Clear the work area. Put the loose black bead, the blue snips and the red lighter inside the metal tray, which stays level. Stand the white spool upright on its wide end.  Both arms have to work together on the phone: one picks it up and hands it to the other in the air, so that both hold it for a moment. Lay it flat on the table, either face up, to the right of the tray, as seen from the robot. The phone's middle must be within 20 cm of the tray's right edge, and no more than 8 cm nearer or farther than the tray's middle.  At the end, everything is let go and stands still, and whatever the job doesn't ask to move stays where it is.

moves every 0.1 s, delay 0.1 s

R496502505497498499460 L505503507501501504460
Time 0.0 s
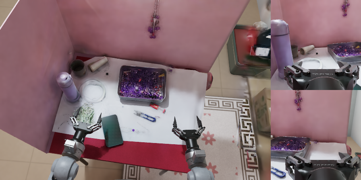C565 R564760340494529596600502506097e574743177 L452761346525522594596504474097e411740189

R492504510494496498460 L510507515502501508460
R488501515494494497460 L515510524502502512460
R487502515494493496465e526509528 L517512528501504514460e489519539
R491501511496495497477e523505521 L512508521501503509465e490513530
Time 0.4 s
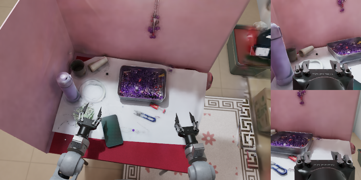C565 R560762344489537592599500512050e579746183 L457764354524523594594519471050e410744197

R491503510495494497488 L511508522499503509478
R489507511493492497500 L514510527497505512491
R491504512494492496500 L513505529499505511500
R491505511494492496500 L512508529497506511500
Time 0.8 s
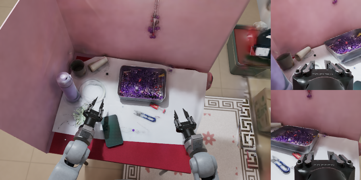C565 R557764348482546587597497522039e589747193 L462766365525527593589532466028e406750213

R489506510494491496500e535495532 L513511531494507512500
R492505509495492497500e536491529 L509504530496505510500
R493507508493490495500 L509505529495506510500
R489509509491488495500 L510509530492507511500
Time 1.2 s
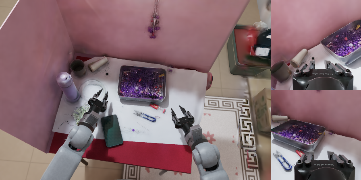C565 R552767351473555579594497535039e604742206 L468769376529539587579541455028e406753232

R493508510492487493500 L506504531493506510500
R493510508492486492500 L506504526493506508500
R494511507492486493500 L504506523491505508500e589532518
R495510506492487493500 L504507524489504507500e574520532
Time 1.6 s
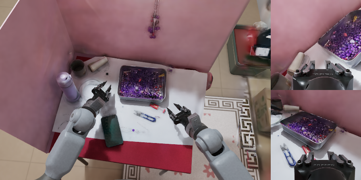C565 R547771354462567564583495555039e626724228 L472771388531553579566548442028e417756251

R496509505492488494500e523457545 L501506531487505508500e547502554
R496507505493488494500 L504505533486507509500
R498507505494489494500 L504503532486507509500
R497507503493489494500 L503505529485507509500
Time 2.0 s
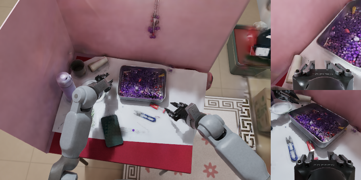C565 R544774355457576549572496569039e633709245 L474772400530571564553543427028e431754272

R498506502493490493500e506461539 L502506526485507509500
R499504503493490493500 L498506524484507510500
R499504501493489493500 L495506520483507509500
R498504501493490493500 L493505518483506509500
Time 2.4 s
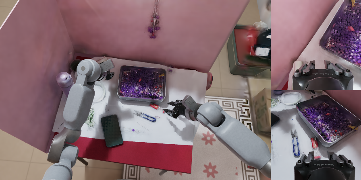C565 R542777354458584533560499580039e633695260 L475773410526587543539531414028e433739296

R498504500492491493500 L490507512482505509500
R499502500493492493500 L490507508482504508500
R501501501495493493500 L489507501482504508500
R500501499495494494500 L483506496482503509500
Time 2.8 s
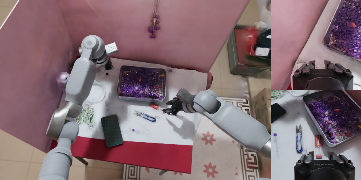C565 R541778353462590520551502586039e630684271 L474774412519596518529512405028e433719312

R500501499497497497500 L475506496487500509500
L481505495491499506500
R502501500e496482506 L488505493493500503500
Re495477508 L490501497496500503500
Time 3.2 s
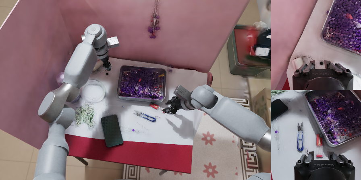C565 R541778353463591518549503587039e628679275 L468775410512599506528503404028e432704320

R503500501 L493500497497500502500
L495501494497500502500
L493501494496500502500
Re494477508 L494500497
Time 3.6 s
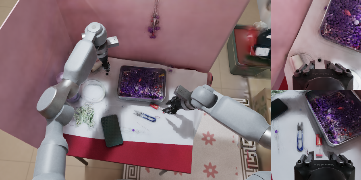C565 R541778353464591518549503587039e627675276 L468776408511599502528499404028e432700321

Re494478508 L494500500
R503500501
hold
hold
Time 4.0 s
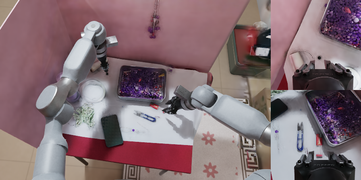C565 R541778353464592518549502587039e627671278 L466776408510600501528499404028e432698321

hold
hold
hold
hold
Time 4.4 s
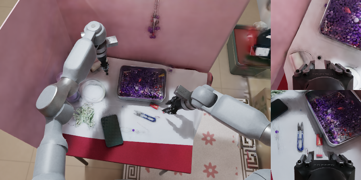C565 R541778353464591518549503587039e626671278 L466776408510600501528499404028e432698321

hold
hold
R498503500 L500503500
R497505501500498500500 L500506499
R496507500e491490511 L499508499
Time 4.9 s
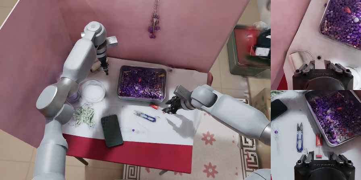C565 R540778354463591518548502587039e625670279 L466777408510600501528498404028e432699321

R497507501499498499500e490487512 L500507499
R500505501 L500504500
R499504502 L500504500e496495501
R498506500 L501506501e496494501
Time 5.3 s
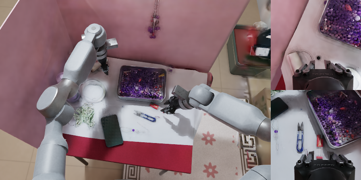C565 R539780354464592517547503588039e622667283 L468779407511599501528497404028e432700321

R497507500e492490509 L495506502
R497508500e490488510 L497506502
R500507502 L499507501
R499507501 L501508500
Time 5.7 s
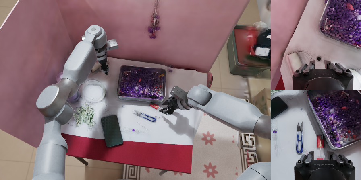C565 R538783355464592517547503588039e620665286 L466782407509600501528498404028e432699321

R497507501 L501508500
R497508500e492495507 L501507501
R497507501e491493508 L500507501e500496501
R500505501 L500506501e499495501
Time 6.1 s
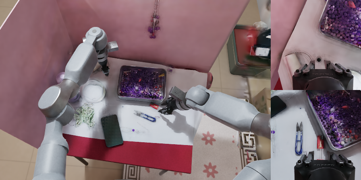C565 R537786355464592516547503588039e618665288 L467786407511599501528498404028e433700321

R500503501 L496503502
R499503500 L498502501
R498504500 L500503501
R498505500e493495506 L501504501
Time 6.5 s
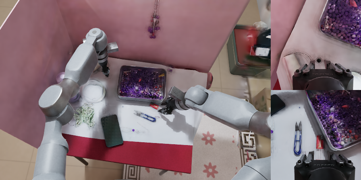C565 R536787355463592516547503588039e616664289 L466787407510600501528498404028e433699322

R498505500e493493506 L501504501
R500504500 L501504500
R500500500 L500500500
R500500500
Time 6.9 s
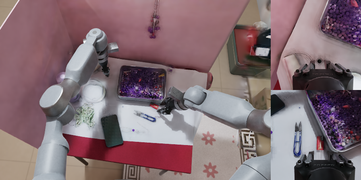C565 R536788356463592517547503588039e615663291 L467787408510600501528499404027e434699322

hold
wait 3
R500500499500500500473 L500500500500500500479
R500500499500500500473 L500500500500500500479
R500501499500500500481 L500500500500500500486
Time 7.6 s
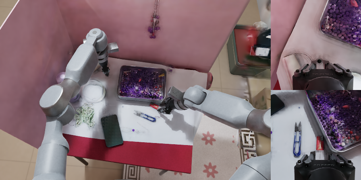C565 R536788356464592517547503588022e615663291 L467787408510600501528498404011e434699322

R500500500500500500491 L500500501500500500495
R500500500500500500491 L500500501500500500495
R500500500500500500491 L500500500500500500495
hold
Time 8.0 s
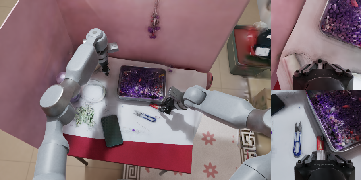C565 R536788356464592517547503588022e615663291 L467787408510600501528498404011e434699322

hold
R500488498 L501488500
R499476497 L504476500501501499490
R494465494501498502490 L517469500502506497490
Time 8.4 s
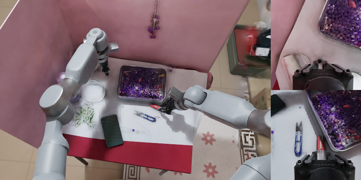C565 R536784355464592516547503588022e615661289 L467783407510599501528498404011e433698322

R490462489500496503490 L529471496502510495490
R491472506500499502490 L536476493502512495490
R493481528501502501490 L534480493502512495490e495488502
R497491524e486490511 L520488496501507497490e496488502
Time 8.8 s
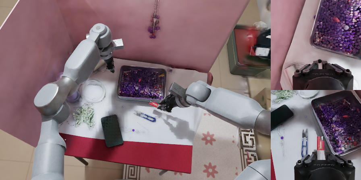C565 R533773357461591515546505589022e616655287 L481774404518598501513498401011e430695322

R498495523501502501490e485491511 L513493494502507501490
R500498527500503500490 L519494489501509501490
R500498532500504499490 L525497484500510500490
R498500530501503499490 L523501483500509500490e499493501
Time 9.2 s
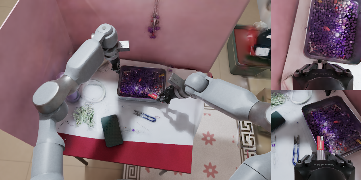C565 R533772366462591517549505587022e610654292 L487771401517598500503500400011e429692322

R496502527 L518505483500507501490e498492501
R496504525 L513506485500506502490
R496506522500501499490e481501514 L513506487500505501490
R496507520e481500513 L513507488500504500490
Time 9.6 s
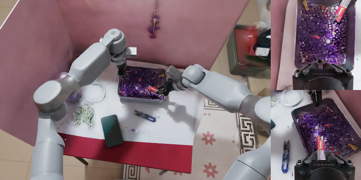C565 R531774377463591518551504586022e604656298 L494774394516599498493499400011e429691323

R498510515 L512509489500504500490e501495501
R500511512 L510509491500503500490e502492502
R500508506501500499490 L503504496
R499507504 L503504497
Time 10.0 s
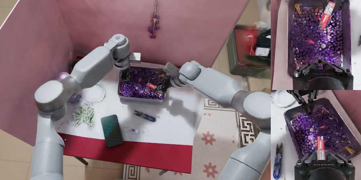C565 R531777380464592518551503586022e600658301 L497777390516599497490499400011e430690323

R499507502 L503506498500501500490
R499509502e492500505 L503508498e504495502
R500505502e492497504 L502505499e504491502
R501505502 L498503501
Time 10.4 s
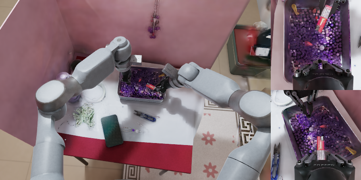C565 R531781380464592518551503586022e598659303 L498780389516599497490498401011e430690323

R500504503 L499504502
R499507502 L500507500
R500505500 L500505500
L501502499e503494501
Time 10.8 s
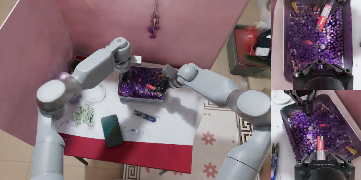C565 R531782381464592518551503586022e597659303 L498782390516599497490499401011e430689323

Le503493502
hold
hold
L502499500
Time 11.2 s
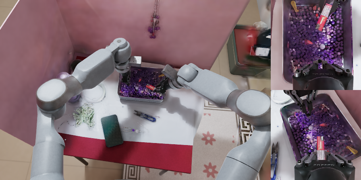C565 R531782381464592518551503586022e597659303 L498782390516599497490499401011e431688324

hold
hold
hold
hold
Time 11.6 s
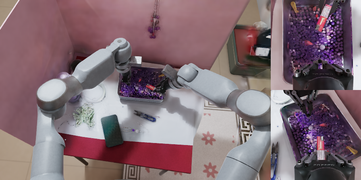C565 R531782381464592518551503586022e597659303 L498782390516599497490499401011e431688324

hold
R500500501500500500520 L500500501500500500540
R500500501500500500520 L500500501500500500540
R499500500500500500515 L500500500500500500540
L499500500500500500526
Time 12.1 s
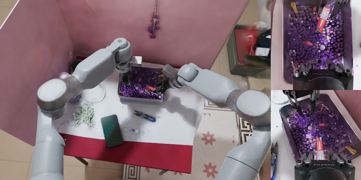C565 R531782381464591519551502586039e597659303 L499782390516599497489499401053e431688324

L499500500500500500513
L499500500500500500506
hold
hold
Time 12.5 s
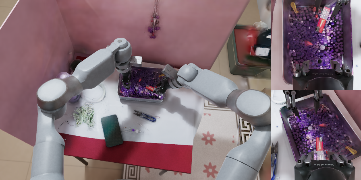C565 R531782381464592519551502586039e597659303 L499782390516599497489499401062e431687324

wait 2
R500490500 L498489501
R500479499 L497477502500499501500
R497476491499499498500 L487472509503494505500
R494479482498498496500 L479475512505491507500
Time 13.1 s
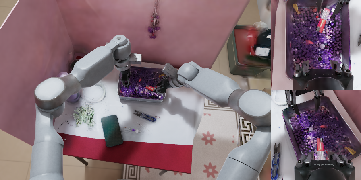C565 R531777379466592518551502586039e597655302 L496774391513599499493500400062e429683324

R493487484498498497500 L483486507503494505500
R492492482498498497500 L486492506502495504500e500479501
R492495476497498495500 L485494508503494505500e508456501
R489496472497497494500e483476500 L479492513505492506500
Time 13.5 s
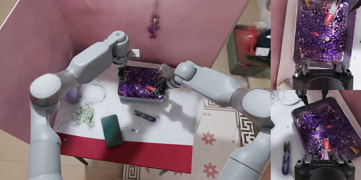C565 R528773371471595513549503587039e596649301 L490770394508600504503504400062e429673324

R490497473498497494500e479474501 L474492515506492506500
R494499475498497493500 L469496516507490505500
R495500476497498493500 L470497517507488504500
R493501479497498494500 L470498517507489503500
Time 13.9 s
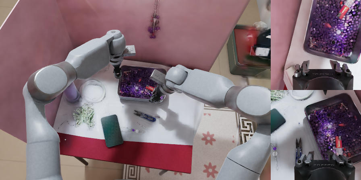C565 R524773361479597509546502589039e589641301 L480767401502599514518513403062e433656323

R492502481498498495500e477485502 L472500517508489501500
R493503483498498495500e475484502 L475503514507489500500e500486496
R497504484498497494500 L477503513507490500500e499490497
R497505486498498496500 L480502513507492499500
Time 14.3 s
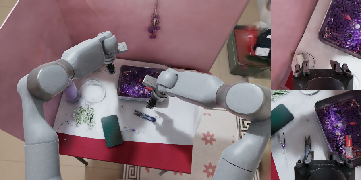C565 R521774353486599505544502590039e581637302 L469767409499596526535525410062e432650321

R496504486498498497500 L482503510506492498500
R496504487499499497500e483493501 L483505510505492498500
R495504488499499497500e482492501 L488505508505493498500e499498499
R498504489499498496500 L489505508505494498500e502495499
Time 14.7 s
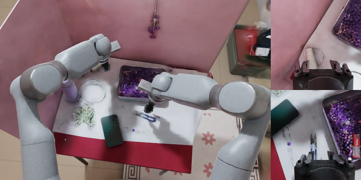C565 R519776348490600503542502591039e576635303 L462769413499594534546531417062e429650320

R499504491498499497500 L487503508504495499500
R499502494 L494502504502497499500
R499501495499499499500 L495503504502497499500
R499502495 L496503504502497499500e509494500
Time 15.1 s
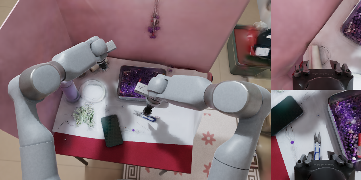C565 R519777346493600501541502591039e573634304 L459769416498593538550533420062e429649320

R498502494499499499500 L495504503502497499500e512492500
R498501496e491497500 L495500503
R498501498e492496500 L496501503502499499500
L496502504502498499500
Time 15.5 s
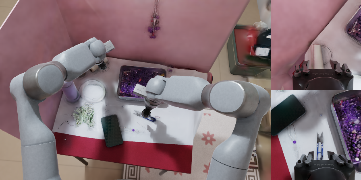C565 R518777344494600500540502592039e572634304 L457770417499591541554535423062e431647320

L494503503502497499500e505497500
L498502502e510495500
L498500501
hold
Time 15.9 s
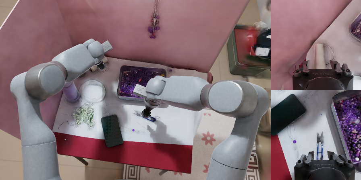C565 R518777344494600500540503592039e571634304 L455771418499591542556535425062e432647320

hold
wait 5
R499506500500501499500 L500508503
R498513500500502499500 L499515506
R498517499 L499520507
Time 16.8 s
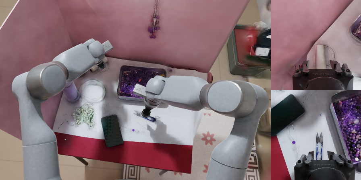C565 R518779345494600501542502591039e570635305 L456773419499591542556535425062e433649321

R499516499 L498517508
R500513500 L498512508
R500510500e504510504 L498510506
R500508500e505509503 L499508505
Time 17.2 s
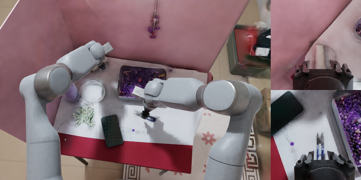C565 R518785345495600500542502591039e569639307 L456779422499591542556535425062e435655323

R498507500 L499508504
R498506500 L498507504
R498506500 L498507503
R498506500 L499507503
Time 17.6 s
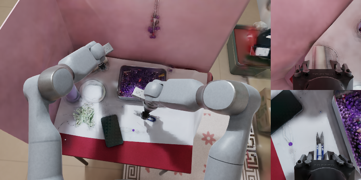C565 R517787345495600500542502591039e570641308 L455782423499591542556535425062e436658323

R499504500 L499505502
R499502500 L499502501
hold
hold
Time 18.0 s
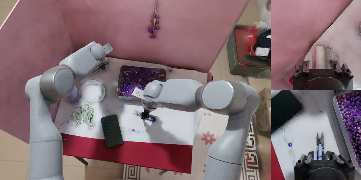C565 R517788345495600500542502591039e570642308 L455783424499591542556535425062e436659324

hold
R499501500500500500472 L499500500500500500475
R500500500500500500472 L499500500500500500475
R500500500500500500480 L500500500500500500482
R500500500500500501491 L500500500500500500495
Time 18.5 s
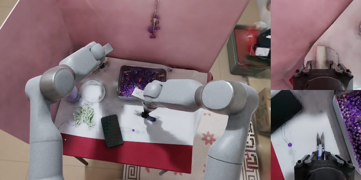C565 R517788345494600500542502591021e570642308 L455783424499591542556536425041e436659324

R500500500500500501491
R500500499500500500491
hold
L500500500500500500506
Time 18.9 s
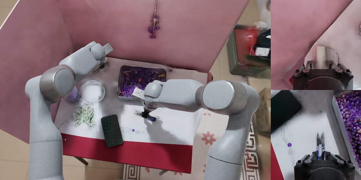C565 R517788345494600500542502591021e570642308 L455783424499591542556536425041e437659324

hold
L500500500499502503500
L500501500499504506500
L500501500498506509500
L500501499497507510500
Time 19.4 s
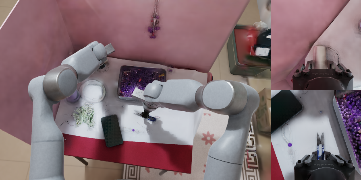C565 R517788345494600500542502591021e570642308 L455783424493591540547539421041e442660324

L500500500497508512500
L500501499497508513500
L500501499497508513500
L500501499496509513500
